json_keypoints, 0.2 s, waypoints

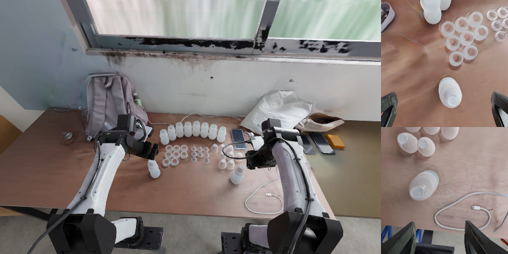R 257 -253 202, 17 3 -98, 18 -98 1, 53. L 302 222 208, 46 -15 -88, -26 -96 2, 97. Camera -87 -3 799, 67 4 -74, 6 -100 0
{"right": {"points": [236.1, -255.8, 319.7, 250.4, -216.9, 201.4, 263.5, -288.4, 201.7]}, "left": {"points": [247.1, 239.6, 313.4, 286.8, 165.4, 209.6, 317.7, 278.8, 206.9]}}

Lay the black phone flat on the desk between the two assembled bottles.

{"right": {"points": [231.9, -256.6, 324.3, 250.9, -214.9, 207.4, 263.6, -287.8, 206.8]}, "left": {"points": [257.3, 263.9, 325.5, 298.6, 192.3, 220.5, 327.2, 306.5, 219.9]}}
